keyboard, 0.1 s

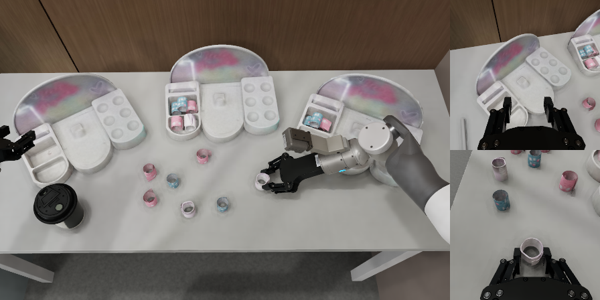R 90 802 342, -81 59 -4, -5 1 100, 29. L -396 604 352, 16 56 81, 98 1 -20, 46. Camera 833, -1 89 46, 100 1 0

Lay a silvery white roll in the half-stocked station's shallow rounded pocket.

R> d3 r15 w1 i1 q1 l2 x14 L> x1
